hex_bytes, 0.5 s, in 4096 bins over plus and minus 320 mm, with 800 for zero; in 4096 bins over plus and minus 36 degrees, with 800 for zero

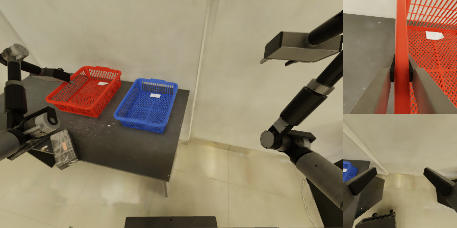R 390 285 514, 11 74 66, 98 0 -17, 82. L -588 529 719, 22 79 57, 97 -10 -22, 14. Base. Camera 1369, 0 75 67, 100 0 0

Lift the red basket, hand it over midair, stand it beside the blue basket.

8008008008008008000007EB7F98317FA8137F8FFF800800800
